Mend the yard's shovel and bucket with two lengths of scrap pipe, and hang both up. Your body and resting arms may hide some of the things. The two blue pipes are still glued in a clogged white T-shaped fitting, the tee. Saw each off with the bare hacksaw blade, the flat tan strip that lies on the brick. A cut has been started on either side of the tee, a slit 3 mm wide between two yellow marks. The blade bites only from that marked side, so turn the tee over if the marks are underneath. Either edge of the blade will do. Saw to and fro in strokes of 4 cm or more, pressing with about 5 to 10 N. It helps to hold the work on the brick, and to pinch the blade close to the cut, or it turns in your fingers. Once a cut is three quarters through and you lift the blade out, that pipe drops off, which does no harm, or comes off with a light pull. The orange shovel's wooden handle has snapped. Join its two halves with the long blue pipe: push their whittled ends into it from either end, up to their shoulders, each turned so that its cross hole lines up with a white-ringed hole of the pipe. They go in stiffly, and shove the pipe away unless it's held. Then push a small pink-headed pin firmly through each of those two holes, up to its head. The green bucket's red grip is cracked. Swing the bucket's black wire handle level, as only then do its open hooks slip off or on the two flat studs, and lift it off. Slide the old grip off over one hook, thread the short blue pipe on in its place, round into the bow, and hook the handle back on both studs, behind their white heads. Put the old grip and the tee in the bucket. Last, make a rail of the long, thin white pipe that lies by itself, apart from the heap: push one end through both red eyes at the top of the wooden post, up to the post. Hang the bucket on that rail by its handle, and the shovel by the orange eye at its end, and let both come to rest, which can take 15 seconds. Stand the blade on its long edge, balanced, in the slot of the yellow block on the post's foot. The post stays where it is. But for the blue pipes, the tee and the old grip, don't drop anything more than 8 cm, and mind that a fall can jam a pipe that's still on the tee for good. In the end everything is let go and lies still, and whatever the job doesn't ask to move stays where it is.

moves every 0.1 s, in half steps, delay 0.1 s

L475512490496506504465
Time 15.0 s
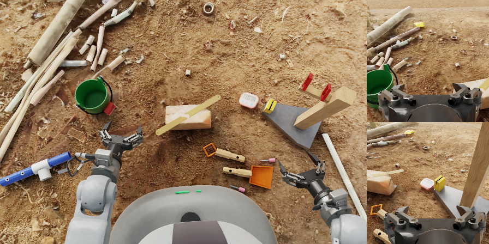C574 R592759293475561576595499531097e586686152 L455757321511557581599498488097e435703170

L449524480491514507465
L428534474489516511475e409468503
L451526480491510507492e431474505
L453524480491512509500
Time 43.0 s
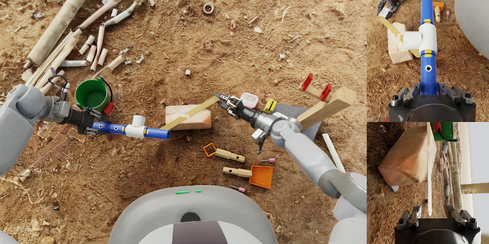C574 R533791354427538557476408530046e608697251 L440771316562578494486504401032e384667243

R489506507
R487506507
R489506507
R492504505
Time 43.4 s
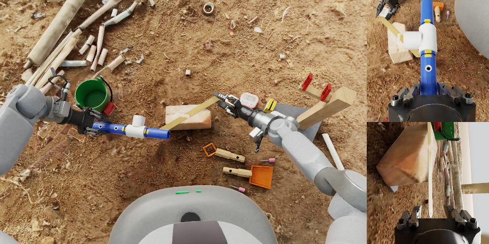C574 R530792356427538557476408530046e606698252 L440771316562578494486504401032e384667243

R496502502500500500460
R500502500500500500460
R500502498500500500464
R500500498500500500483
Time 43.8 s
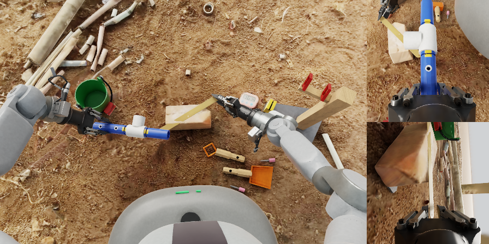C574 R530792356427538557476408530002e605698253 L440771316562578494486504401032e384667243

hold
hold
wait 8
R502472506500508502498
R503442512498518502498
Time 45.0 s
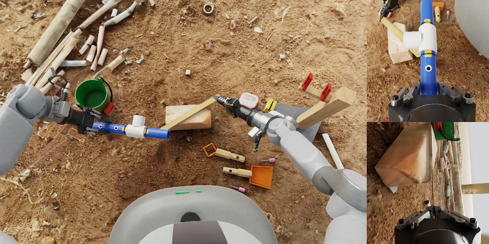C574 R530791356429539558476408532002e607698251 L440771316562578494486504401032e384667243

R503418514498522504498
R497438510500512504498
R506460502491510511498
R518474501481516519498
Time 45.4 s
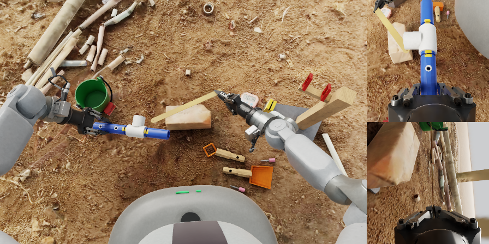C574 R531780358434539565484409538002e615695245 L440771316562578494486504401032e384667243

R522476496476518522498
R521478494476518524498
R517482485476518522498
R514484481476518522498
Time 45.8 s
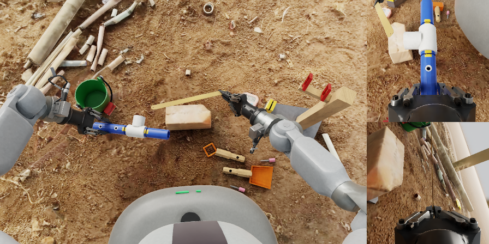C574 R536777356437541566505417556002e618694240 L440771316562578494486504401032e384667243

R506482478476518522498
R504482478476518520498
R498482480477518518498 L521520510498488506490
R495484482479518516498e505506464 L543538519495476510490
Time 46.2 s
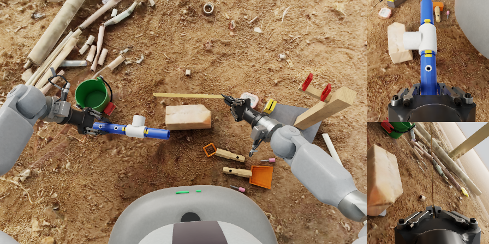C574 R537776351440544567525431568002e621694234 L440772318561579497491503400032e384668243

R495486488487512513498e500506472 L548534508496484506490
R493486487485514513498 L548536504495484508490
R493488485481520513498 L545542515495476512490
R489488485485514511498 L548532508496484506490
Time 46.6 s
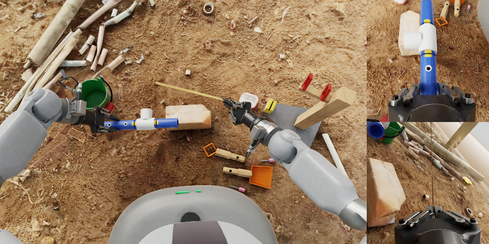C574 R536774347444548568541445573002e622695228 L451781322555584504508499400032e387672244

R487488485485514511498 L552530506496484506490
R491488485481520511498 L549536516495474512490
R487488485487514509498 L552524508496482506490
R483486489489512509498 L560514507498492502490
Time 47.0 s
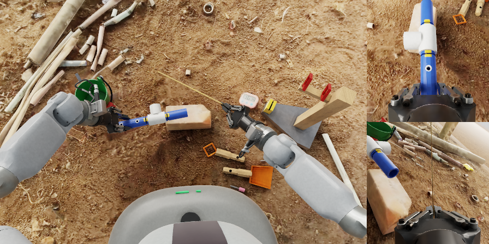C574 R534773344448552568551455574002e622696225 L459786324550586508521497402032e391676246

R487492489485516509498 L559516517498492504490
R483490489485516509498 L575514516498494502490
R477488486481522509498 L567516515
R473488482477526510498 L555520514
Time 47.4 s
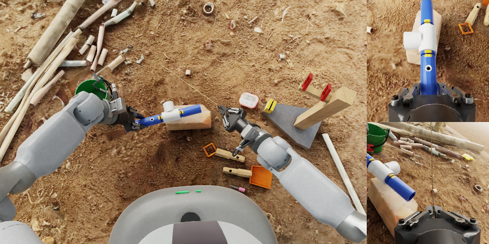C574 R533774340456559567563467571002e619698222 L471789327547588510526497404032e396681250

R462484479477526512498 L531522508
R463484483477528508498 L512522503
R459484483475528506498 L496516502
R453484482475528508498 L498508498
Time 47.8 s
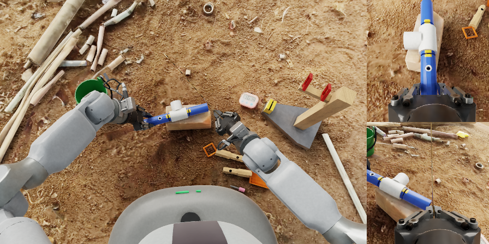C574 R528773335466570563577483561002e613702223 L474793329547588510527497404032e400684252

R451486486477528506498 L502502496
R455492485478524498498 L502502496
R458500477475522492498e496466632 L502502496
R452502476475522492498e465484610 L502502496
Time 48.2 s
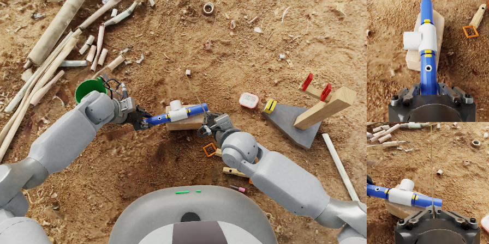C574 R520772331478581554590495544002e609701238 L474793329547588510526497404032e400684252

R451500486475520492498 L502502496
R451502488473520492498
R458506499475520490498
R462516501475520488498
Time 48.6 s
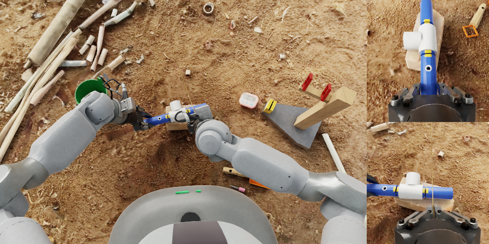C574 R513773328491591539595496530002e600700255 L474793328547588510526497404032e400684252

R478526500485512493498e450492548
R485524507e487482537
R504528504
R506524502
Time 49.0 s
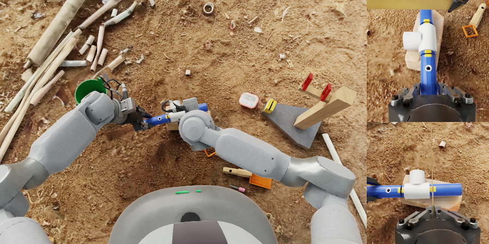C574 R509779328496594533597495525002e592698263 L474793328547588510526497404032e400684252

R502516502498502498498e504478528
R500514502e505470539
R503512508
R506516502
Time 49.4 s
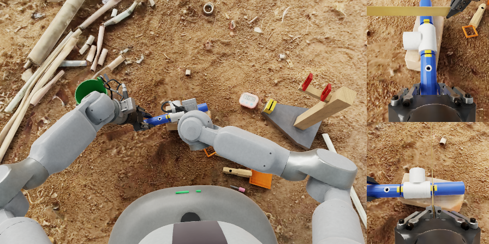C574 R509782328497595532597495525002e592695267 L475793328547588510526497404032e400684252

R502512502e504476526
R500506504e504476526
R506502506
R504502502
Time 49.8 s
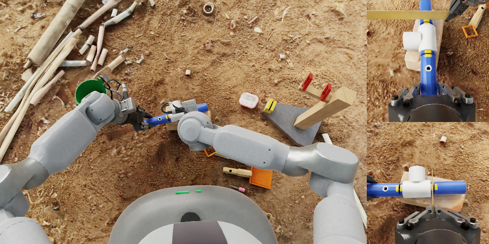C574 R509783327497595532597495525002e593693270 L475793328547588510526497404032e400684252

R502500504
R502500504
R502498504
R502498504
R502500504
R502498504
R502498504
R502498504
R500498504
R500498504
R506508504502498500498
R512516503502496500498
R514514501e511478519
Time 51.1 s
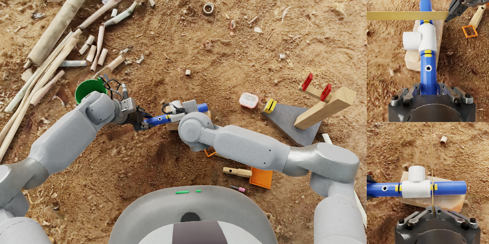C574 R510785328496594533596495526002e593692270 L475793328547588510526497404032e400684252

R508512503e504474526
R503506510
R500508506
R495504508
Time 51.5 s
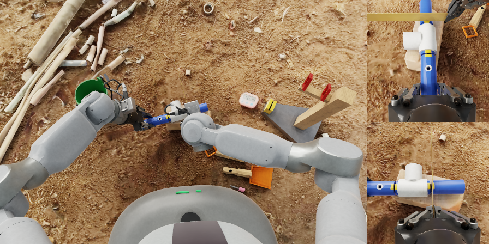C574 R511786328496594533596495526002e594689273 L475793328547588510526497404032e400684252

R495504508e494478524
R495504508e494474528
R495498512
R496502506
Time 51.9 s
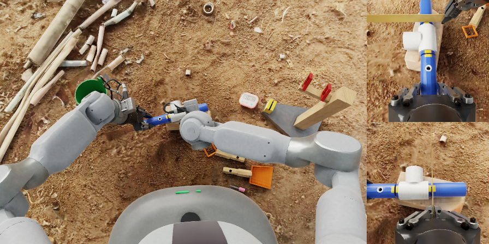C574 R510787330496594533596495526002e593686276 L475793328547588510526497404032e400684252

R495500508
R497500510e495482518
R497502510e494480520
R499502510
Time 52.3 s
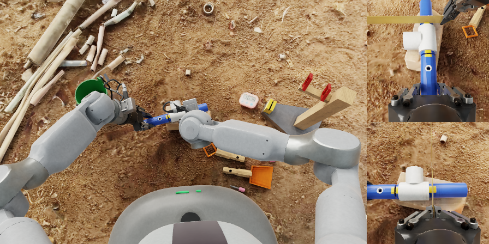C574 R510787331496594533596495526002e592685278 L475793328547588510526497404032e400684252

R500504504
R498500506
R498498504
R498498504
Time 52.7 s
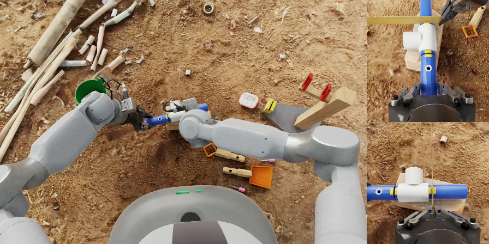C574 R510788331496594533596495526002e592684279 L475793328547588510526497404032e400684252

R498498504
R498498504
R498498504
R498498504
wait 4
R503502488
R508506475
R511506461
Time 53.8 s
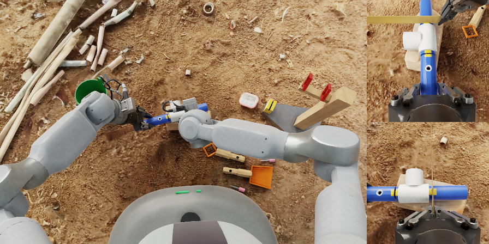C574 R510788330496594534596495526002e593684278 L475793328547588510526497404032e400684252

R511506457
R511504459
R511504459
R505506486
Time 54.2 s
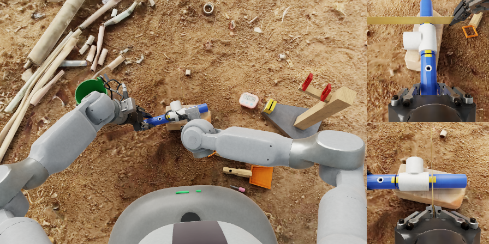C574 R512788323496594533596494526002e595685277 L475793328547588510526497404032e400684252

R497506516
R492506531
R489504535
R489502537
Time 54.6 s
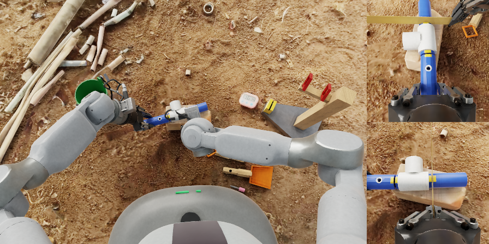C574 R511789327496594533596494527002e594685278 L475793328547588510526497404032e400684252

R489500537e480486521
R497500510e495488512
R506500480
R511506457
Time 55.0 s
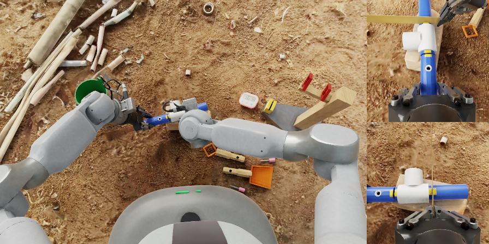C574 R510789330496594533596495526002e592683279 L475793328547588510526497404032e400684252

R511506457
R511504457
R511504459
R505504486
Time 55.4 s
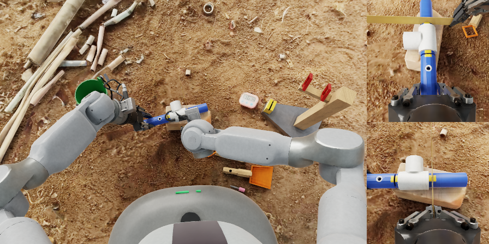C574 R512790323496594533596494526002e594684278 L475793328547588510526497404032e400684252

R497506514
R492504529
R492502529
R492502523
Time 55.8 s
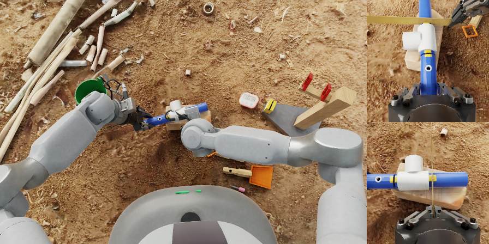C574 R511790326496594533596494527002e594684278 L475793328547588510526497404032e400684252

R495500514
R495500510
R495502512
R495502516
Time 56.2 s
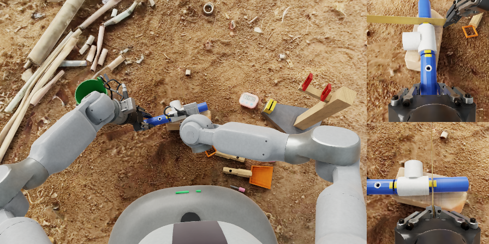C574 R510790329497594533596494527002e592683279 L475793328547588510526497404032e400684252

R495502516
R495502514e491488513
R497502510e493488513
R498502504
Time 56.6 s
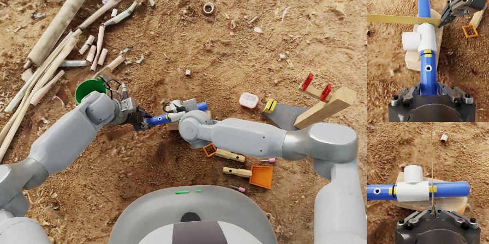C574 R509790332496594533596495526002e591682281 L475793328547588510526497404032e400684252

hold
hold
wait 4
R505500484488498497498
R508498471476496494498
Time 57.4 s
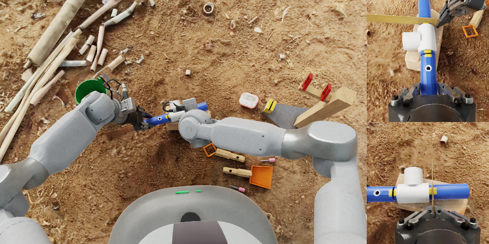C574 R510790330497596528596495527002e590681282 L475793328547588510526497404032e400684252

R511498467484498495498
R511502465
R511504459e520492500
R513504457e520488500
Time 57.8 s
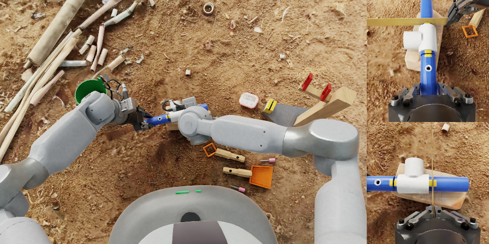C574 R511790325499597524596494527002e591680282 L475793328547588510526497404032e400684252

R505504484
R495502518
R494502520
R492502521
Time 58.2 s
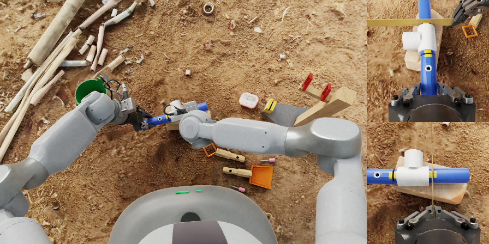C574 R512791324499597523596494528002e591679283 L475793328547588510526497404032e400684252

R492500525
R490498527e485482517
R492494519e491480517
R495496518
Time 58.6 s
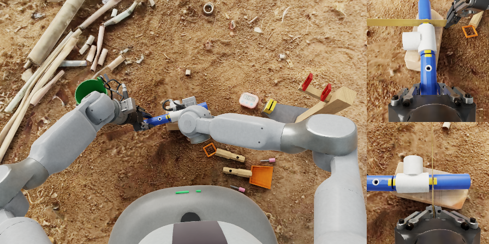C574 R511791328499597523596494528002e588678285 L475793328547588510526497404032e400684252

R495500514
R495498516
R495496518
R495496518e491484513
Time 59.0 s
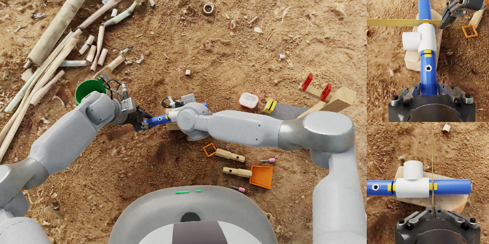C574 R510792330499597523596494528002e587676286 L475793328547588510526497404032e400684252

R495496516e491482513
R497496510
hold
R498498502
